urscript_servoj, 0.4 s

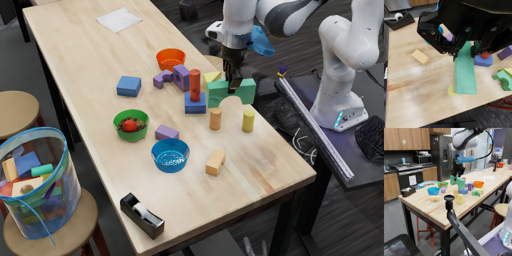R joints 1 -21 6 -138 1 120 11, 440 52 182, 2 -1 -100, -10 -100 1, 31. Camera 865 1011 986, -22 -69 -69, -96 30 0
servoj([0.0132, -0.3730, 0.1060, -2.4143, 0.0162, 2.1000, 0.1991])
rq_move(165)

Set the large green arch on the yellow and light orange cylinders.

servoj([-0.0157, -0.4066, 0.1331, -2.4882, 0.0508, 2.1567, 0.3990])
rq_move(254)
